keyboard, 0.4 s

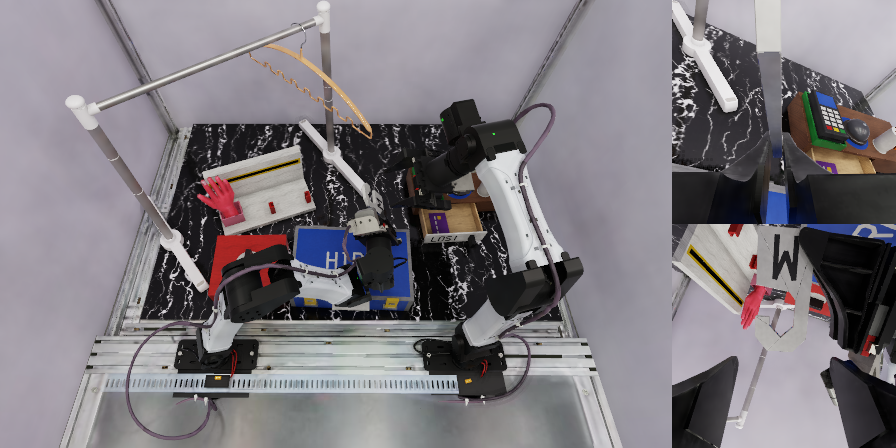R 131 645 467, -50 85 17, 14 27 -95, 76. L 113 765 472, 0 -6 100, 90 -44 -3, 7. Camera 947, 0 86 50, 100 0 0

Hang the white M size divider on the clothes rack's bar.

R> d16 f2 s1 i6 q6 l5 L> a47 r23 w2 k3 q3 j5 x7
